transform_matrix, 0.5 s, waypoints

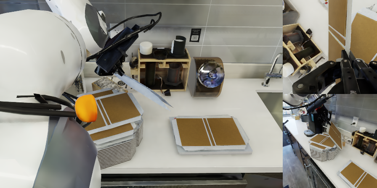R 582 -132 331, 37 -35 -86, -62 59 -51, 5. Camera -106 -212 777, 79 1 -62, 3 -100 2
matrix: -0.688 -0.622 0.374 0.582 -0.726 0.592 -0.350 -0.132 -0.004 -0.512 -0.859 0.331; gripper: 0.005

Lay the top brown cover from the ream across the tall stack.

matrix: -0.915 -0.331 0.232 0.584 -0.404 0.747 -0.528 -0.023 0.001 -0.577 -0.817 0.301; gripper: 0.000
